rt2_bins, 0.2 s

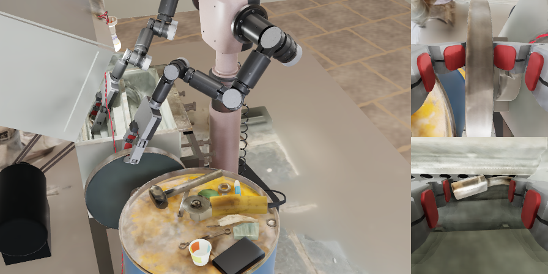R 582 -294 -113, 42 -21 -88, -30 -95 9, 106. L 619 279 82, 46 -12 -88, -24 -97 0, 12. Base. Head -10 60. Camera 1078 1780 1378, -38 -70 -61, -88 48 0

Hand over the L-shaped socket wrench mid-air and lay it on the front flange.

0 128 129 128 128 128 128 0 128 128 128 128 128 128 229 128 128 128 128 128
